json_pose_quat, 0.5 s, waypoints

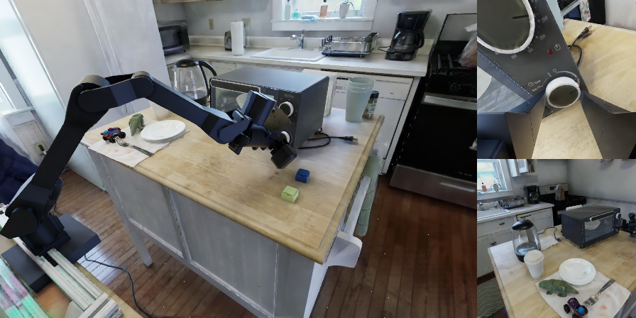R 533 -334 73, 88 -17 -44, -38 -80 -46, 41. Camera -54 -561 413, 70 46 -55, 51 -86 -5
{"arm": {"position": [0.533, -0.334, 0.073], "rotation": [0.092, -0.794, 0.300, -0.520], "gripper": 0.041}}

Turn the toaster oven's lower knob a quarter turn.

{"arm": {"position": [0.532, -0.336, 0.073], "rotation": [0.091, -0.794, 0.301, -0.520], "gripper": 0.057}}
